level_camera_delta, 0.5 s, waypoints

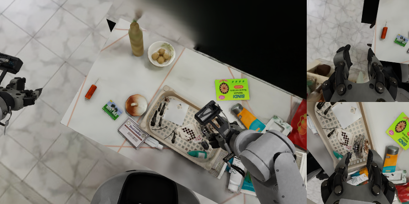R 191 794 83, -27 91 33, 77 0 64, 46. L -369 734 199, 15 84 53, 96 0 -27, 40. Camera 888, 0 98 21, 100 0 0

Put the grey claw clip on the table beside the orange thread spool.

R494506499499499499499 L473493492504496499501
